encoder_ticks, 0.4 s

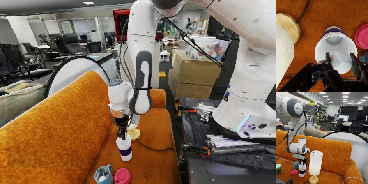R joints -8 54 6 -120 -32 172 19, 505 18 191, -1 -1 -100, -11 99 -1, 38. Camera 293 443 718, 23 -86 -46, -97 -24 -4
1956,2663,2115,685,1688,4002,2261,38

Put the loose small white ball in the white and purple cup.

1973,2670,2098,693,1675,4027,2268,38
